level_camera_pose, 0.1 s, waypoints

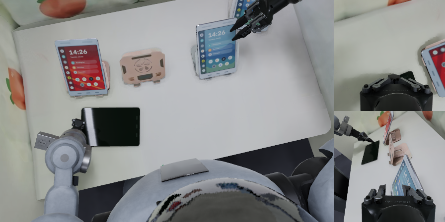R 202 826 393, -68 66 -33, -1 45 89, 40. L -301 995 142, -19 89 41, 31 -34 89, 0. Camera 1005, 0 98 18, 100 0 0
R550706348432566467499545589040 L425749285481589541531466589000

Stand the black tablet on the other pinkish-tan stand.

R550706348432565467499545589040 L426749286482589541531465588000
